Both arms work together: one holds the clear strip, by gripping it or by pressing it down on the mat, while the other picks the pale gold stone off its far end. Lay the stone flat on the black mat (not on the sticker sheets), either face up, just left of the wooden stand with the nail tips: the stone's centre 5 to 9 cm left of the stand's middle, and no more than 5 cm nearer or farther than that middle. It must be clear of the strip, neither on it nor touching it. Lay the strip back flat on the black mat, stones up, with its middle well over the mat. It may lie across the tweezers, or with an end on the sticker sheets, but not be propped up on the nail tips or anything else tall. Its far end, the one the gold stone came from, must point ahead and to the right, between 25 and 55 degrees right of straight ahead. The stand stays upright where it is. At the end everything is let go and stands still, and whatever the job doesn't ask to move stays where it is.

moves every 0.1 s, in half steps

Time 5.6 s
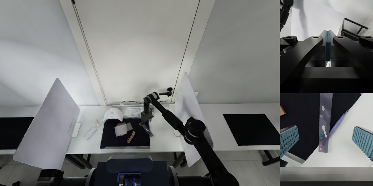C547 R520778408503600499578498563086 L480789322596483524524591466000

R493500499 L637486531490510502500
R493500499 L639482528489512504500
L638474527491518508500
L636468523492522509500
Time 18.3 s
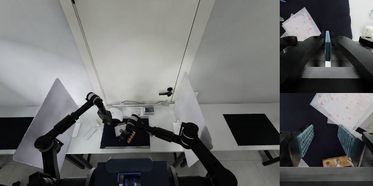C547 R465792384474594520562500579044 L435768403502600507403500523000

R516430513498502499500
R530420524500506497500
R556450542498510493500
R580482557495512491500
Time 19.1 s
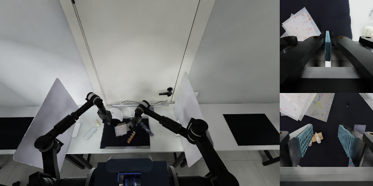C547 R491780402487598517573498569045 L435768403502600507403500523000

R584514558495514491500
R580528557496514492500
R561544542497510495500
R543554527498506496500
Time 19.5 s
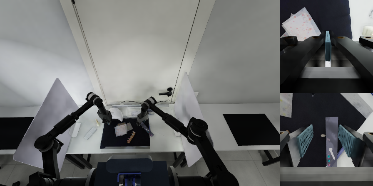C547 R509786415495599515579495561045 L435768403502600507403500523000

R526540516
R514524509498502499500
R506512505
hold
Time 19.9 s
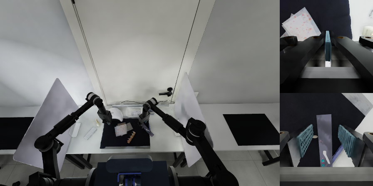C547 R512791417496599514580495560045 L435768403502600507403500523000

hold
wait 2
R497510503502498501500
R495520506505498504500
R496530505
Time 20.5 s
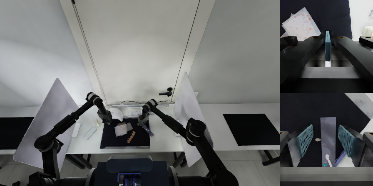C547 R511794417494599516579495561045 L435768403502600507403500523000

R500534503
R500524500
R498514499
R500508500
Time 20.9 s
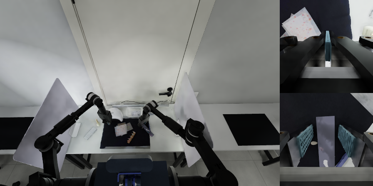C547 R511798418494599516579495561045 L435768403502600507403500523000

hold
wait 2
R500500500502500501495
R500500500502500501495
R498500499500500500495
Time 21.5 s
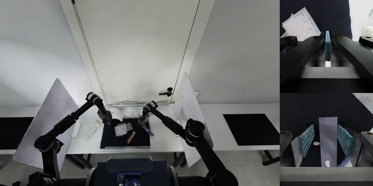C547 R510798417493598516579495562041 L435768403502600507403500523000

R500500500500500500494
R502500501500500500495
R502500501500500500494
R502500501500500500494
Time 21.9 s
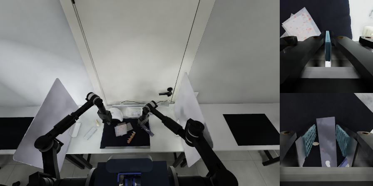C547 R510798416493599516579496561034 L435768403502600507403500523000

R502502501500500500495
R503502503501500498494
R503500503503500500494
R506500505503500500495
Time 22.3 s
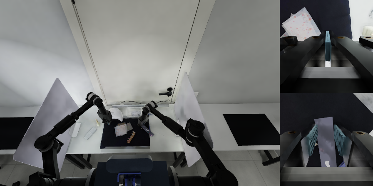C547 R509798417493598517578495562029 L435768403502600507403500523000

R503500503500502500494
R502500501500502500495
R503500500500500500495
R503500500500500500507
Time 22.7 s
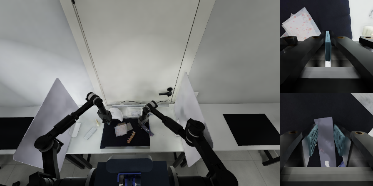C547 R510798417493598517579495561027 L435768403502600507403500523000

hold
hold
hold
R502498501
R502494501
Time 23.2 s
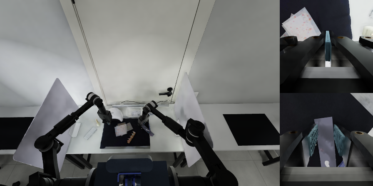C547 R510798417493598517579495561027 L435768403502600507403500523000

R503488500
R500482500500500500507
R500482500
R500484500
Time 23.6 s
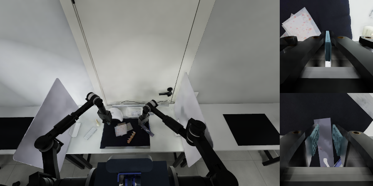C547 R510795417494598516579495562023 L435768403502600507403500523000

R500500500500500500507
R500500500
R500496500
R500498500500500500507
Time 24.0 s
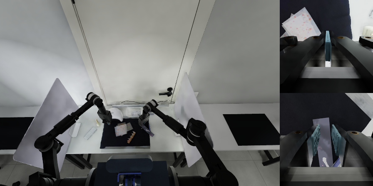C547 R511795417494598516579495561021 L435768403502600507403500523000

hold
hold
R499498502500500500507
hold
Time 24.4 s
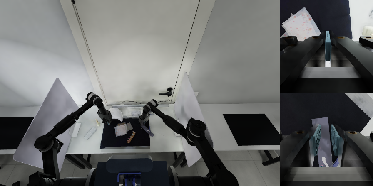C547 R511795417494599516579495561017 L435768403502600507403500523000

hold
R500500500500500500507
hold
hold
